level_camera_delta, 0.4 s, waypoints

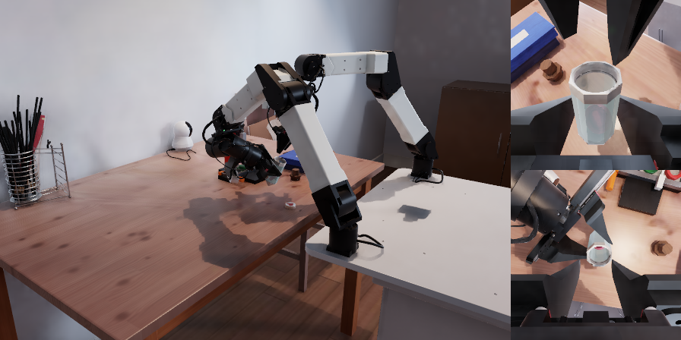R 81 352 1202, -27 95 13, 45 0 90, 39. L 65 422 1218, 73 56 39, 26 30 -92, 37. Camera 502, 0 33 94, 100 -1 0

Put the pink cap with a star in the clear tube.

R505496498500500499501 L497506500499500503463
